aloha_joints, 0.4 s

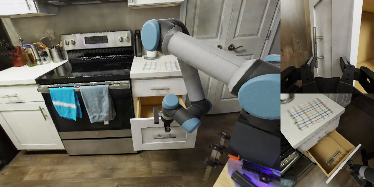R joints -182 -17 132 -226 -108 -52, 419 44 -243, 33 -32 -89, 65 -61 46, 54. Camera -9 607 355, 67 -58 -46, -67 -74 -6
[-3.176, -0.304, 2.307, -3.938, -1.878, -0.908, 0.63]

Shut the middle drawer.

[-3.194, -0.295, 2.285, -3.947, -1.883, -0.930, 0.63]
